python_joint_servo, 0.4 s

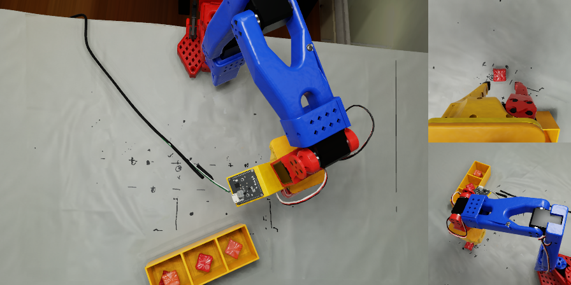R joints -30 8 9 72 -4, 182 105 38, 0 0 -100, 92 39 0, 33. Camera 240 -30 464, -23 9 -97, -4 99 10
arm.servo_j([-0.525, 0.144, 0.162, 1.265, -0.075])
arm.gripper.move(0.033)

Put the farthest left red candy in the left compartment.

arm.servo_j([-0.534, 0.193, 0.200, 1.191, -0.077])
arm.gripper.move(0.034)
